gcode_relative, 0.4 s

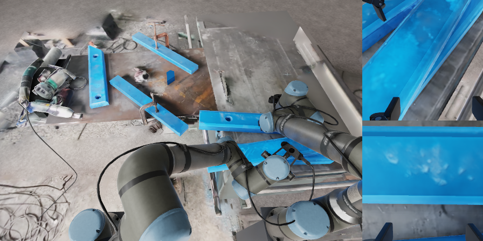R 441 -413 73, 0 0 -100, -10 -99 0, 88. L 235 -377 123, 35 -45 -82, -79 -62 0, 87. Camera -103 47 995, 56 0 -83, -3 -100 -1

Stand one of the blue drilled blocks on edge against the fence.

T1 G91 G1 X0.9 Y0.0 Z-22.5
